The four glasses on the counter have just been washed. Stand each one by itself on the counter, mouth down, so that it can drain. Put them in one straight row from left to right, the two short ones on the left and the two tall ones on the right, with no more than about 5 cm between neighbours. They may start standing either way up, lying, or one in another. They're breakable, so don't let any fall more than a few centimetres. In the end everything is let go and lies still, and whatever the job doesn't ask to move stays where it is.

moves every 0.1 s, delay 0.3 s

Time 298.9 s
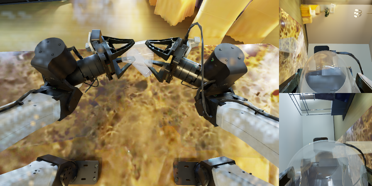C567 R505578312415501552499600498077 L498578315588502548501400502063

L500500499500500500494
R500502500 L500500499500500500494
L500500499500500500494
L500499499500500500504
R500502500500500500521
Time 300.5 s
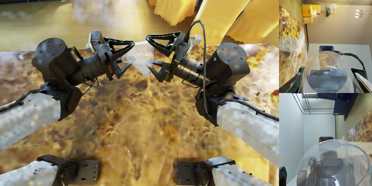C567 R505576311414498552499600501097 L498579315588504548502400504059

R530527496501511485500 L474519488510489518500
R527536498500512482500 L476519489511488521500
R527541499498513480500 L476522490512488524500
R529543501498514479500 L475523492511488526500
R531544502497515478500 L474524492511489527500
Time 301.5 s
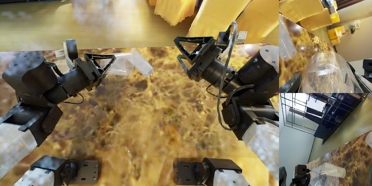C567 R528575312432508573535591523098 L480585310568523569542410488060

R532532501493509472500 L475524490504497531500
R533532500491508472500 L476522490504498532500
R533534498489506472500 L477518491503500532500
R532536496487505472500 L477514492502502532500
R532539495484503473500 L479510493501504531500
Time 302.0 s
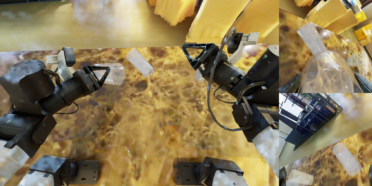C567 R540581314448523582564574519098 L472593306553540575571431487060

R531540495482502473500 L480506494501505530500
R531539494481500474500 L481506493499507530500
R530538492480498475500 L481507492497507529500
R530538490478496476500 L481508492495509529500
R529537488477495477500 L482510492493510528500
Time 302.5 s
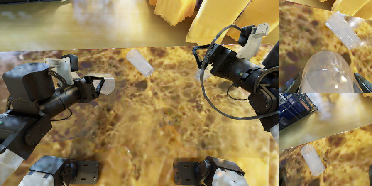C567 R552584316464540584585551512098 L465600303537557573589457488060

R528537487475493478500 L483513492492510526500
R526537485475491479500 L485516492492510523500
R526537484474489481500 L489518493494508518500
R524537482473488482500 L492519495496507513500
R519539484474489486500 L495514498499505508500
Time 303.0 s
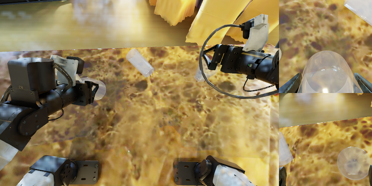C567 R564588318477560577597523510098 L458605301522572565597487482060

R514539484476490489500 L497512498500503505500
R508537484479492493500 L498511498500502503500
R505534484483495496500 L499507500
R502530486486497499500 L499504501
R500528488487498500500 L500503501
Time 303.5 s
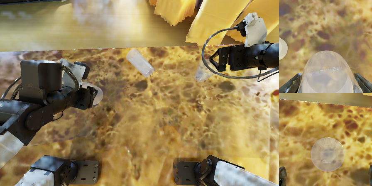C567 R575594320486578561598501521098 L455611299515580559597500476060

R499529489488499501500 L500503500
R499527490488500502500 L500503500
R498526490490500502500 L500503499
R497526491490500502500 L500503499
R497524491491500502500 L500503499
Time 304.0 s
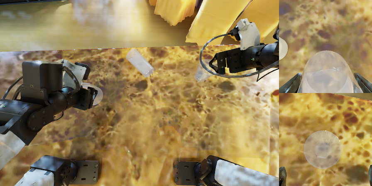C567 R576598319488582555597497525098 L455612299514579559597501475060

R497524489490501503500 L500503499
R496523488490501503500 L500503499
R496523487490501503500 L500503499
R496523487490501503500
R496523487490501503500
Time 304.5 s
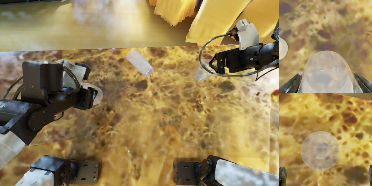C567 R577599320489583555597496525098 L455612299514580559597501475059

R495523487490501503500 L500498501
R495523487490501504500 L500498501
R495523486490501504500
R495523486490501504500
R495523486490501504500
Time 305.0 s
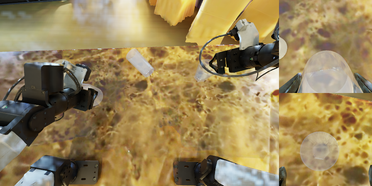C567 R577599321489583555597496525098 L455613299514580559597502474059

R495523486490501504500
R495523486490501504500
R495522487490500504500
R496517488492500503500
R497510492494500502500
R498505494497500501500
R498504495
R498503496
R498503496
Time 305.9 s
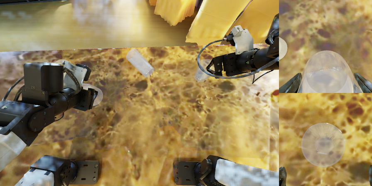C567 R576604318487586550597500525098 L455613299514580559597502474059

R498503496
R498503496
R498503496
R498503496
R498503496
R498503496 L500503500499500500500
R499502497 L500506500498500501500
R499501498 L500507499497500501500
L500510499495500501500
L500513498494500501500
L500512498495500501500
L500511498495500501500
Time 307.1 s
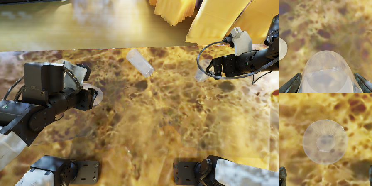C567 R576605317487586548597501525098 L455613299514580559597502474059

L500511498495500501500
L500512498494500501500
L499512497494500501500
L499512497494500501500
L500511497495500501500
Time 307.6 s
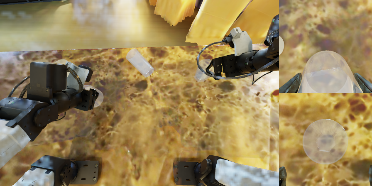C567 R576605317487587548597501525098 L455616299514583555597501474059

L500512497495500501500
L500512496494500501500
L499512496494500501500
L499513495493500501500
L499513495493500501500
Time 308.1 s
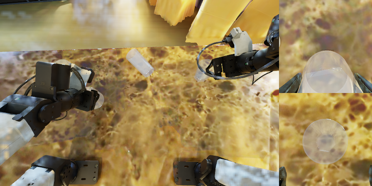C567 R576605317487587548597501525098 L455619298513585551597501474059

L499513495494500501500
L499512495494500501500
L499512495494500501500
L499513494493500501500
L499514493493500501500
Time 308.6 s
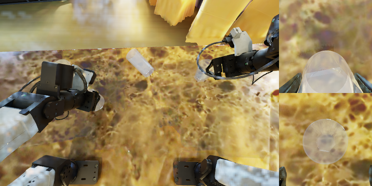C567 R576605317487587548597501525098 L455623298512587547597500474059

L499514492492500501500
L499516489491500502500
L498519487489500502500
L497521484487500502500
L500500500500500500500
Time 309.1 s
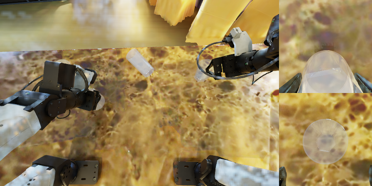C567 R576605317487587548597501525098 L455624299512588546597500474059

L500500500
hold
L499502498
L499503497
L499503497
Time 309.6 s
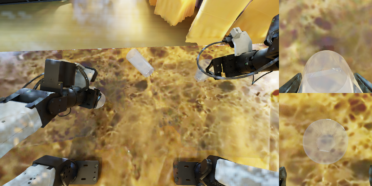C567 R576605317487587548597501525098 L456624301512587548596501474059

L500503496498500500517
L500503496498500500517
L500503496498500500511
L499506493496500501500
L498508491495500501500
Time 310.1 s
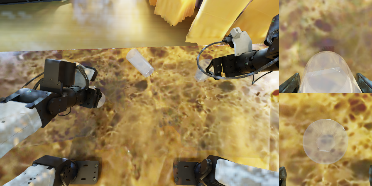C567 R576605317487587548597501525098 L456623302513586549596501474070

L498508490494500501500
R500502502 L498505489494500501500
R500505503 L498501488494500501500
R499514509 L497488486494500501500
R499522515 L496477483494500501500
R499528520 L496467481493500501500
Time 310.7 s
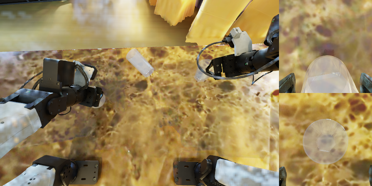C567 R576605317487587548597501525098 L456622303513585552596501474075

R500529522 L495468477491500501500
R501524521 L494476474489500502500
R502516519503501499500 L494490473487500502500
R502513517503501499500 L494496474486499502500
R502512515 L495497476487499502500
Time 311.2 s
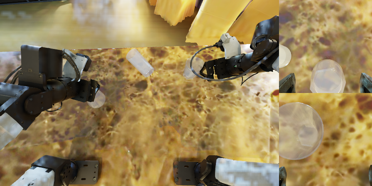C567 R574614320485588546597502526098 L456606303514581557596502473075

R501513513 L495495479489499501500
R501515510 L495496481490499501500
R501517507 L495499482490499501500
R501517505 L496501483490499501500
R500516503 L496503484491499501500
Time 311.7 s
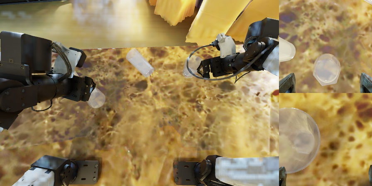C567 R574616325486586549597501526098 L455598300513583554596502473075

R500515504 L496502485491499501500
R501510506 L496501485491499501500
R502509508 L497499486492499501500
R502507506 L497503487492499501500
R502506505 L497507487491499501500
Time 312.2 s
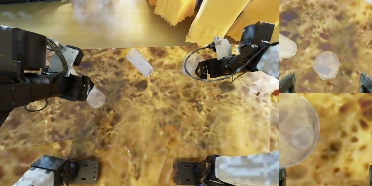C567 R573620326486587548597501526098 L455595299513584553596502473075

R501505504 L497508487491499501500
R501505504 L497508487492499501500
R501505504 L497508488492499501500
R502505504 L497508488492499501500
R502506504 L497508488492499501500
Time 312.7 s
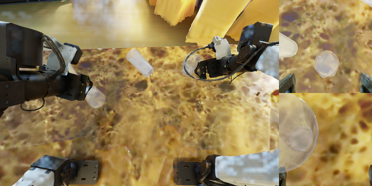C567 R573621326486587548597501526098 L455594298513584553596502473075

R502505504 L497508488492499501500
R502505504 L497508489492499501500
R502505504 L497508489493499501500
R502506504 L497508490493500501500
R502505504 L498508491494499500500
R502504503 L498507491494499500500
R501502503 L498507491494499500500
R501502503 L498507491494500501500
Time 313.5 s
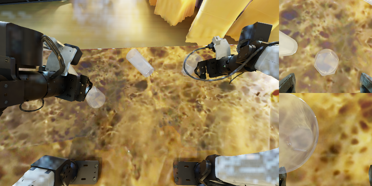C567 R573621327486587548597501526098 L455594298513585552596502473075

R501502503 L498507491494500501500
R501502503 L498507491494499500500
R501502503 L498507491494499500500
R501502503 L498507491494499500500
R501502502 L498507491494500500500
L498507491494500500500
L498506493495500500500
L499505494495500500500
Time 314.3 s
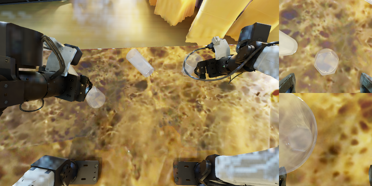C567 R573622327487587548597501525098 L455594297513585551596502473075

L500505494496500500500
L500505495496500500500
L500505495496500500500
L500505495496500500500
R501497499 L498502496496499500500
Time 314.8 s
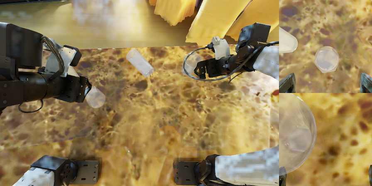C567 R574622327487587548597501525098 L454594297512586550596502474075

R501494497 L496499496496499500500
R501482492 L488487499495496500506
R500471487 L481478501494493500506
R493454485 L472466503493491500509
R485440487 L468462501492490499506
R481445493 L469465497490491499510
R478460496 L476474493489493499507
R481477495497501501500 L483484490488495498500
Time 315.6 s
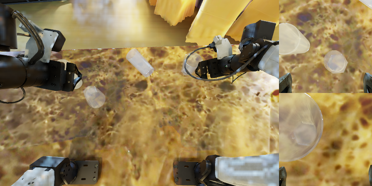C567 R572617324486587547597501525098 L446583301507585552599502484085

R487485494496502501500 L488492489489497498500
R492488497498503500500 L490495490490497497500
R494490500 L493497491491498497500
R495492502 L494498493492499497500
R497493502 L496499494493499498500
